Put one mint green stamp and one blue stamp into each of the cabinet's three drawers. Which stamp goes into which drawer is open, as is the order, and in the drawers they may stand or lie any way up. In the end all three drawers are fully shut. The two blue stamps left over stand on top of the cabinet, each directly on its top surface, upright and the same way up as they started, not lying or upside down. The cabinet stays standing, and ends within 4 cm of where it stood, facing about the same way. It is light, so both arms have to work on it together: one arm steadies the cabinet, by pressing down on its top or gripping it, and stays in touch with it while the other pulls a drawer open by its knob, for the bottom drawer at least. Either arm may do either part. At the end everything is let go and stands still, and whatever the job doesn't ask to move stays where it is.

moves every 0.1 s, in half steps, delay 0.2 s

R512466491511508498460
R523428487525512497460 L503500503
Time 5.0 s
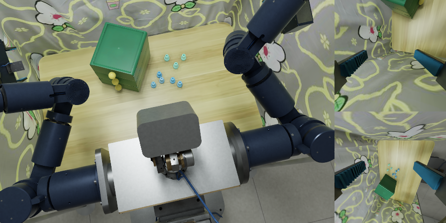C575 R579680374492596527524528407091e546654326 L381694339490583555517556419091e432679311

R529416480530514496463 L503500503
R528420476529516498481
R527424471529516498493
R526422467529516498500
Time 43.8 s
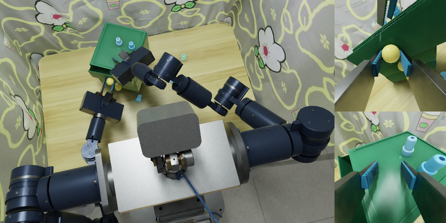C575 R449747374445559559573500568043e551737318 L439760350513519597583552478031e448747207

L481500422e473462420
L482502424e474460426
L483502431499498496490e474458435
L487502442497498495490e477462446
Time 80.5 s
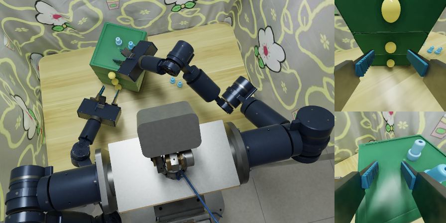C575 R448747374431558543553500585043e558740321 L438774347523537590597501475062e450749215

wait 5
L506514526e493512521
L518536574e480530559
L520534584e479532567
L510512545e488516536
L502498511
hold
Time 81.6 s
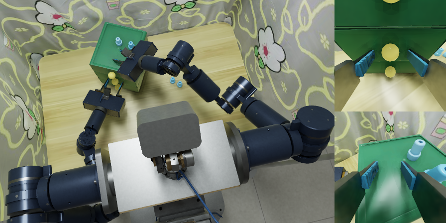C575 R448747374431558543553500585043e558740321 L441779359523537590597500475062e447752223

hold
hold
L500500500500500500460
L500500500500500500460
L500500500500500500460
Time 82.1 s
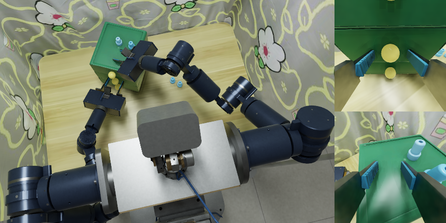C575 R448747374431558543553500585043e558740321 L441780359523537590597500475054e447753223

L500500500500500500470
L500500500500500500470
L500500500500500500470
hold
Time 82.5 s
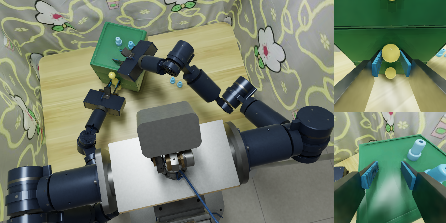C575 R448747374431558543553500585043e558740321 L441780359523537590597500475031e447753223

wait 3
L499500496e498500498
L496500483502502500490e492500482
L491500467506502501490e486500462
L488502452508500502490e480496442
L485502437508500502490e475490429
L483500429508500500490e473484420
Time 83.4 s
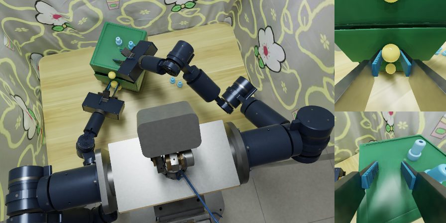C575 R448747374431558543553500585043e558740321 L440780354523535591597501475031e444752217

L480498424506500499490e470478417
L481500420505498497490e468472417
L483500422e469466419
L483502429499498496490e471466430
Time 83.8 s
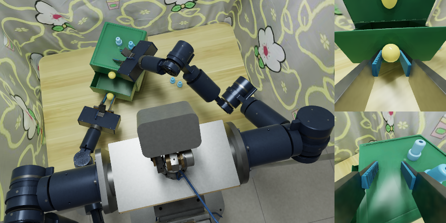C575 R448747374431558543553500585043e558740321 L436779339523530593597503475031e439749201

L485502439499498496490e474468441
L488502452499496496490e479472456
L492502472e488482473
L496500489e496494491
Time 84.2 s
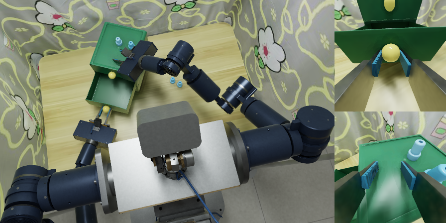C575 R448747374431558543553500585043e558740321 L433779325522529593597503476031e433743188

hold
hold
hold
hold
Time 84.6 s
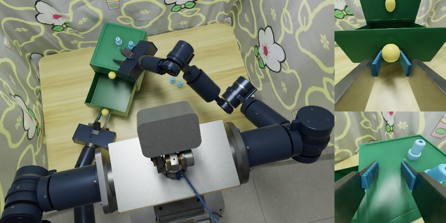C575 R448747374431558543553500585043e558740322 L432779323522529593597502477031e432741185

R505470497
R510442494
R529420488
R549406484
R568416482
R578428483500502498500e499492506
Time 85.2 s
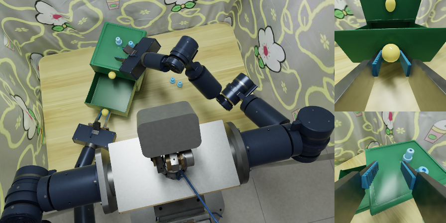C575 R453737371432559543553500585043e557737324 L432779323522529593597502477031e432741185

R547460492e493496496
R511490496
hold
hold
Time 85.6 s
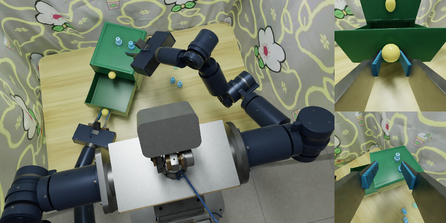C575 R465724369432559543554500584043e557735326 L432779323522529593597502477031e432741185

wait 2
R503506503e503506497
R513526507496500501500e510522484
R530558513494502501500e520542468
R547586517492504498500e532560450
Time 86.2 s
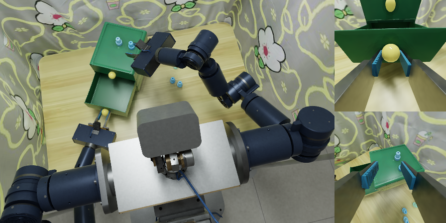C575 R465726369432560542553501585043e558737325 L432779323522529593597502477031e432741185

R562608516491506496500e538568433
R579626512489508495500e545570418
R596644503490510492500e553570403
R605648491491510488500e554560397
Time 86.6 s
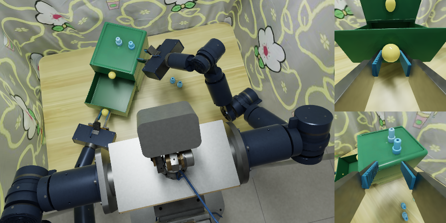C575 R476745372434563541555504583043e564748313 L432779323522529593597502477031e432741185

R609644480491510484500e554548395
R609632471494508482500e551534403
R598612467493506484500e544524414
R576582470495504487500e531512433
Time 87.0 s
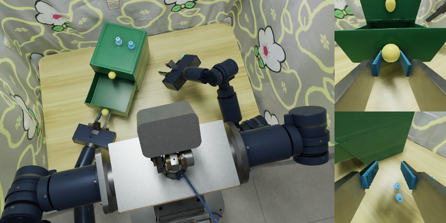C575 R498775370444572541561503579043e575760293 L432779323522529593597502477031e432741185

R545546482498502491500e519506461
R518518492e508502483
hold
hold
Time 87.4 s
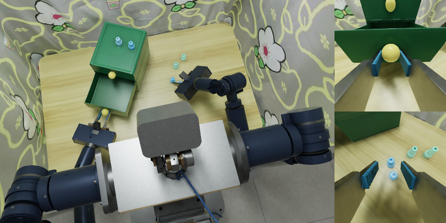C575 R511790365451577540563500578043e581763281 L432779323522529593597502477031e432741185

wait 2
R492514508e497500503
R471546526e493498513
R459568538e489498520
R469556530e490498516
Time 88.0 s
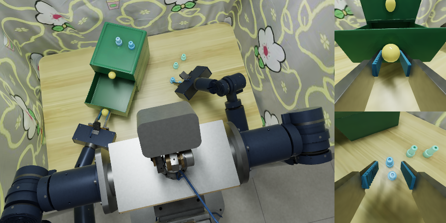C575 R511793367451577541564500577043e581763281 L432779323522529593597502477031e432741185

R487522513e496498507
R497502503
hold
hold
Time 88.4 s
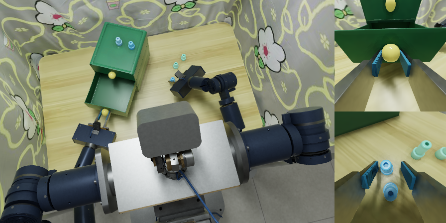C575 R507802371451577541564500577043e580762283 L432779323522529593597502477031e432741185

hold
R500500500500500500460
R500500500500500500460
R500500500500500500476
R500500500500500500483
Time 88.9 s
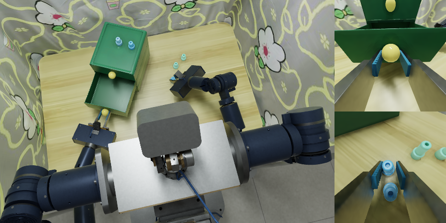C575 R506802371451577541564500577021e580762283 L432779323522529593597502477031e432741185

R500500500500500500483
R500500500500500500483
R503454497
R508410494
R470402489500488502490
R434412485500478502490
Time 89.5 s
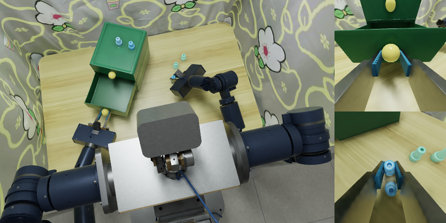C575 R506795371451577541563499578018e578762285 L432779323522529593597502477031e432741185

R422414480500482500490
R422414474500490500490
R424414466
R427414461
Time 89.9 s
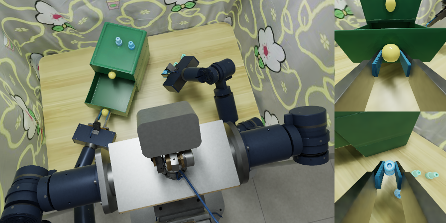C575 R494776368447577535555500584018e568757293 L432779323522529593597502477031e432741185

R432414454
R435414451e451460526
R439416445e458458533
R445416443
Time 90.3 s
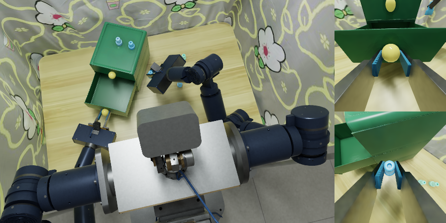C575 R479758359446577534554501584018e554748296 L432779323522529593597502477031e432741185

R469450466
R490484490e494492509
R500500498e504500509
hold
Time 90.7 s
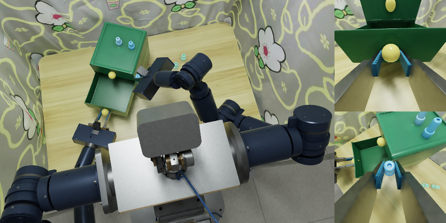C575 R470745349445576534553500585018e546741300 L432779323522529593597502477031e432741185

hold
hold
R490502498e500500502
R463508490502496500490e498496508
R429516478504490501490e497494514
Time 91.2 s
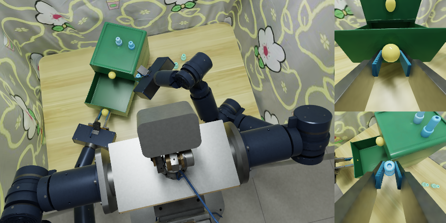C575 R470745350446577534554501584018e547741301 L432779323522529593597502477031e432741185

R407530469504490501490e494490517
R399548465504490501490e495488521
R401566465502492500490e494486525
R415582477e494484527
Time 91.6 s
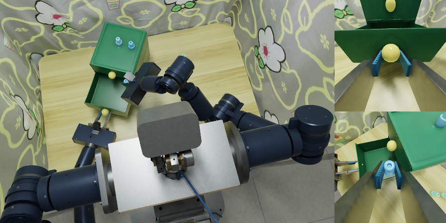C575 R454751345444576533549499587018e546739304 L432779323522529593597502477031e432741185

R434590491498502498490e494482527
R453590508498506498490e494482527
R470578522498508498490e497484524
R486558527500510500490e498488518
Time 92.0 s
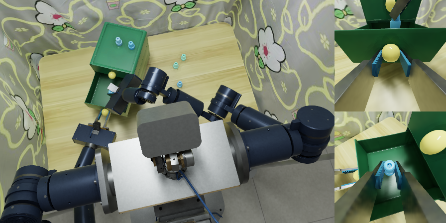C575 R438769341444577532549500587018e545736309 L432779323522529593597502477031e432741185

R494532519500506500490e500494510
R498512508e499498504
hold
hold
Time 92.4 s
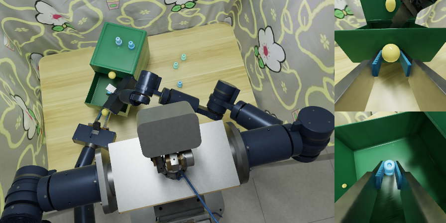C575 R435779345446577534553500585018e544734312 L432779323522529593597502477031e432741185

hold
hold
R500500500500500500525
R500498500500500500525
R500500500500500500515
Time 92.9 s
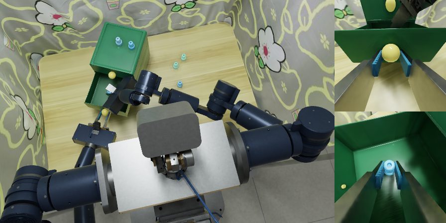C575 R435779345446577534553500585022e544734312 L432779323522529593597502477031e432741185

hold
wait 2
R512464492
R526428483
R555428486
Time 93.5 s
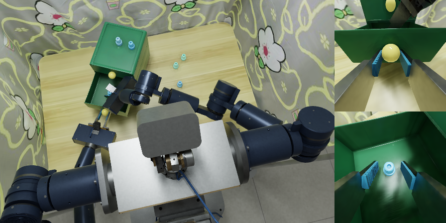C575 R435778345446577534553500585042e545734313 L432779323522529593597502477031e432741185

R574434488500502500500
R584440492e533528507
R586438493e528524504
R583440494500504500500
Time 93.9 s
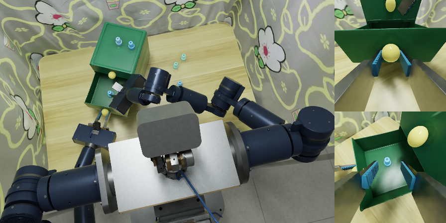C575 R446762341446577534553499585042e549736317 L432779323522529593597502477031e432741185

R584438499
R584438502
R583438504
R545466502
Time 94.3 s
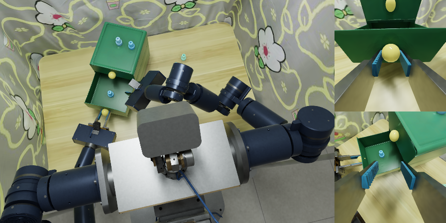C575 R465749339447577535554500584042e554739319 L432779323522529593597502477031e432741185

R512490501e497502493
Re496504489
hold
hold
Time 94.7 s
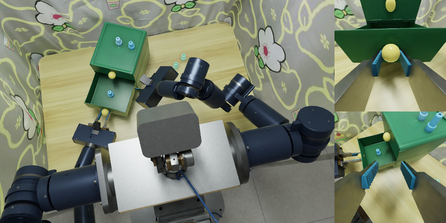C575 R473743340447577535554499584042e555738322 L432779323522529593597502477031e432741185

hold
R501508515498506502500e505508495
R510532556494522507500e522530484
R530568601492540510500e544554469
R564608633492552508500e562570454
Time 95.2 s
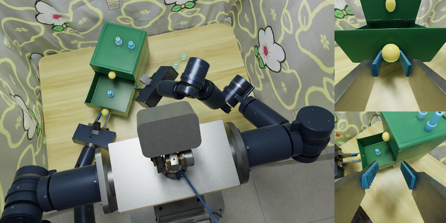C575 R473744343447576536557501582042e557740320 L432779323522529593597502477031e432741185

R601640644495556503500e573574441
R631654626499554496500e575568431
R647654601503548488500e573558430
R633626565503534486500e559540439
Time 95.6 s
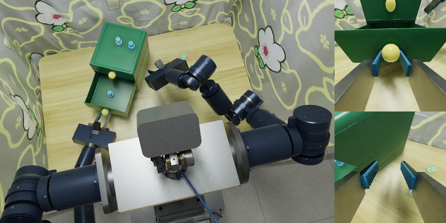C575 R489767370459576551583507555042e569753311 L432779323522529593597502477031e432741185

R587578532502520490500e538524459
R535532510501508496500e514508483
R508508502
hold
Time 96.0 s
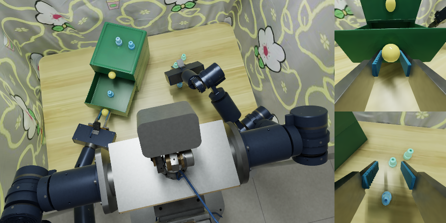C575 R511789382477577560593500536042e579761300 L432779323522529593597502477031e432741185

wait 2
R497512512e498498502
R492544537e495496505
R490568551e492496506
R493556539e493496505
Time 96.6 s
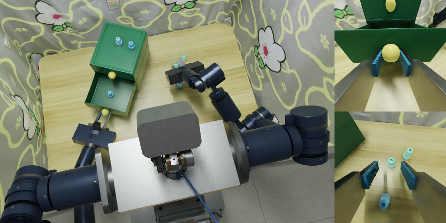C575 R511793385478577560594500535042e580761300 L432779323522529593597502477031e432741185

R496524516e495498503
R497504503
hold
hold
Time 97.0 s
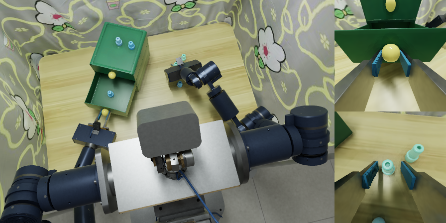C575 R511802391478577559594500535042e579760301 L432779323522529593597502477031e432741185

hold
R500500500500500498460
R500500500500500500460
R500498500500500500476
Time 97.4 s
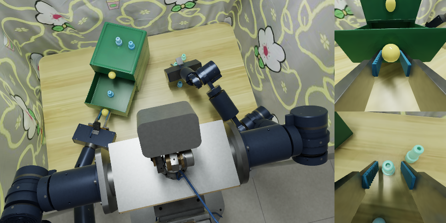C575 R511802391478577560594500535033e579760301 L432779323522529593597502477031e432741185

R500500498500500500483
R500500500500500500483
R500500500500500500483
R506462483
R514424466
R494408454500488500490
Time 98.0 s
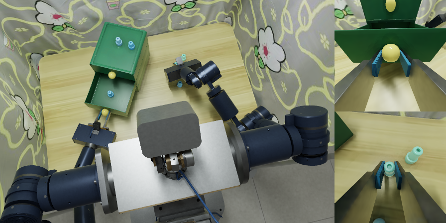C575 R511800391478577560594500535018e578760301 L432779323522529593597502477031e432741185

R473406447500476500490
R449416445500472500490
R432424446500472500490
R427428442500472500490
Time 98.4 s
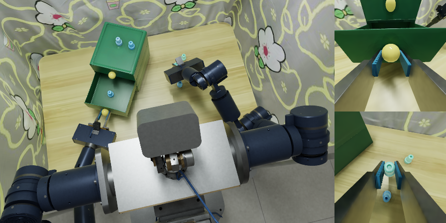C575 R508782381472577557589499545018e576759301 L432779323522529593597502477031e432741185

R427426442500472502490
R429426441500472502490
R430426439500472500490
R430426439500472500490
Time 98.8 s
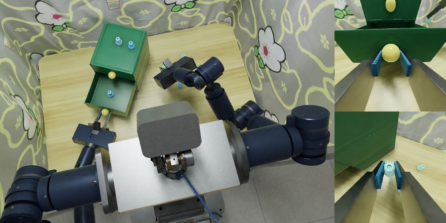C575 R493766369461577550578500562018e566754305 L432779323522529593597502477031e432741185

R434428438500472500490
R433426436500470500490
R433426434500472500490e456448531
R463458463500484502490e480470524
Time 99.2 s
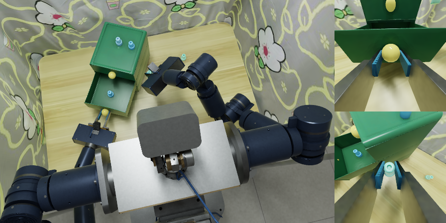C575 R478750356451577540563499578018e556746308 L432779323522529593597502477031e432741185

R492488492
hold
hold
hold
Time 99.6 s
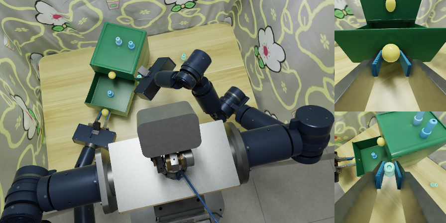C575 R471743348446577535554500584018e550740311 L432779323522529593597502477031e432741185

R489504495502498498490e500500500
R460518487504490499490e503500505
R428540473506478499490e506502512
R408564463506472499490e511502517
R406586460502474500490e512500521
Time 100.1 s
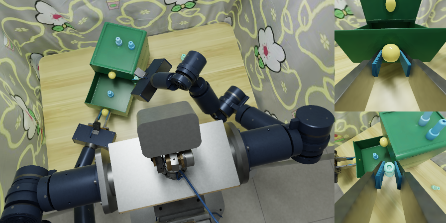C575 R465746347445577533549498587018e551740312 L432779323522529593597502477031e432741185

R414600464498478500490e511500523
R434606475496484499490e511498523
R455600490496490501490e512500521
R473580502496494501490e511500517
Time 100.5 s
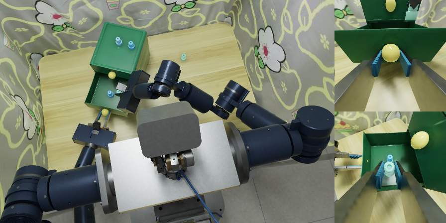C575 R446765338440576523532497595018e553740316 L432779323522529593597502477031e432741185

R488548508e506498512
R495518503e501498504
hold
hold
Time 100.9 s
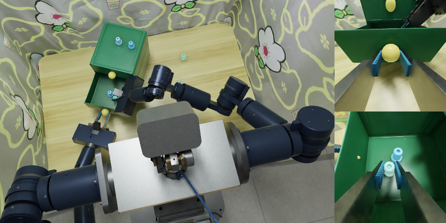C575 R441779338438577519529500596018e555740319 L432779323522529593597502477031e432741185

hold
hold
R500500500500500500525
R500500500500500500525
R500500500500500500516
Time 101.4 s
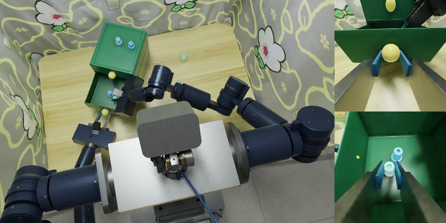C575 R441779338438577519529499596022e555740319 L432779323522529593597502477031e432741185

hold
hold
hold
R522458493
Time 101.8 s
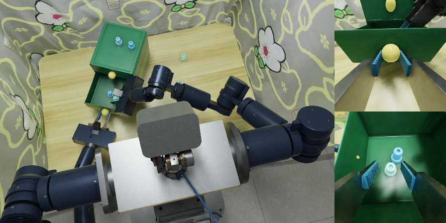C575 R441779338438577519529499596042e555740320 L432779323522529593597502477031e432741185

R542416487
R544402504501506504500
R540396521504514509500e505498507
R530398542506514510500e495492503
R519400553506514512500
